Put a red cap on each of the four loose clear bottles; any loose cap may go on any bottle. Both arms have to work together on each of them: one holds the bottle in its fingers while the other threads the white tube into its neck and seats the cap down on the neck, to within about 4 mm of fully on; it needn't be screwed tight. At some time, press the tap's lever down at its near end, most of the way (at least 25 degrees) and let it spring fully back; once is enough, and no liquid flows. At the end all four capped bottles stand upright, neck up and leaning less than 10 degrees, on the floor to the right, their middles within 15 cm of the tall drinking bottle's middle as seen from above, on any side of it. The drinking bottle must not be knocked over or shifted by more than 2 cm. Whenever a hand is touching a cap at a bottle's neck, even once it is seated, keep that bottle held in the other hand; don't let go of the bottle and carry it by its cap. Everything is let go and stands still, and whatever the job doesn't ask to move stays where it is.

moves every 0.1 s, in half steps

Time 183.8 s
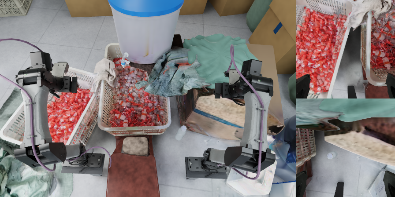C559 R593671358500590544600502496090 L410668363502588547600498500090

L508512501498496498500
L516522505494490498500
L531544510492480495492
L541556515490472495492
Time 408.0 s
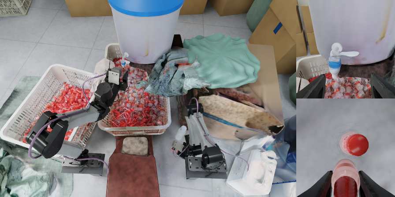C559 R561816323468593517547500588029 L472673394532497595595498468052

L513434515529502492500
L513434515529502490500
L511436515529500490500
L507440512527500490500
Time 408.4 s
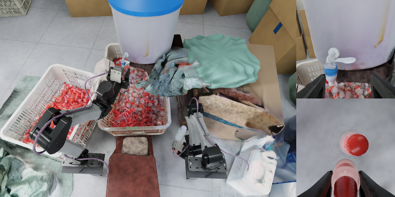C559 R561816323468593517547500588029 L474672396533494594595500467052

L502440506525500490500
L500440502523500488500
L500442502523500488500
L500442500523500488500
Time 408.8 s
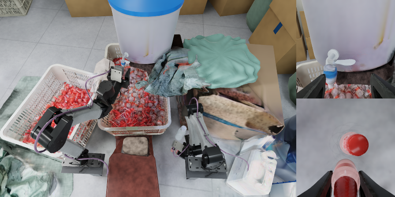C559 R561816323468593517547500588029 L474671397533493594594500467052

L500444500523500488500
L498448500521500490500
L498458498517500491500
L498466498513500493500
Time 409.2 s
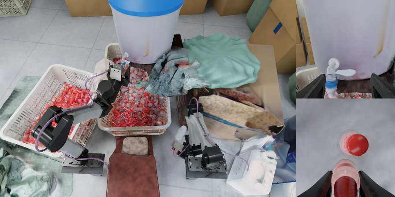C559 R561816323468593517547500588029 L474667397532486594595500467052

L500476496510500493500
L500484498506500496500
L500494498
hold
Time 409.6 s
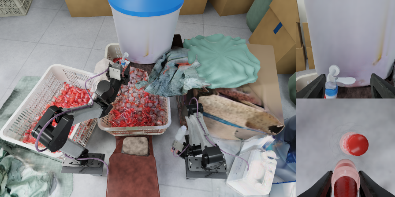C559 R561816323468593517547500588029 L474664397532482593594499467052

hold
L500504500
L500506500
L500504500
L500506500
L500504500
L500504500
L500504500
L500504500
L500504500
hold
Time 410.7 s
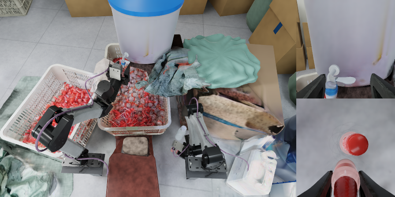C559 R561816323468593517547500588029 L474664397532482593594499467052

hold
hold
hold
hold
L502500506500500500460
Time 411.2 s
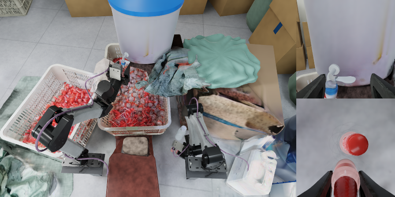C559 R561816323468593517547500588029 L474664397532482593594499467044

L505498510500500500460
L505498512500500500466
L505498516500500500487
L505498518
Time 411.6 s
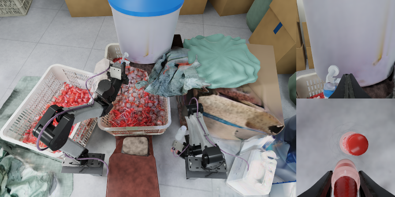C559 R561816323468593517547500588029 L475664398532482593595499467000

L505498518
R500506500 L505498518
R500512500 L506498520
R500512500 L503500518
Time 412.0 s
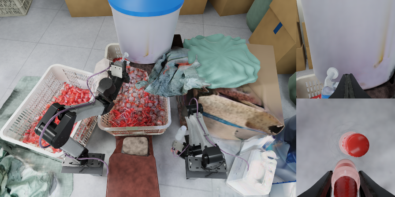C559 R561817323468593517547500588029 L476664400532482593595499468000

R500512500 L503500518
R500512500 L503500518
R500512500 L505498516
R502512498 L505500518
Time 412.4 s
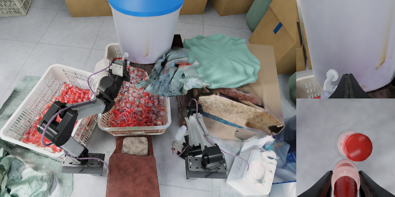C559 R561819323468593517547500588029 L476664402532482593595499468000

R502514498 L506500520
R500512498 L503500518
R500514500 L504500520
R500514500 L504500520
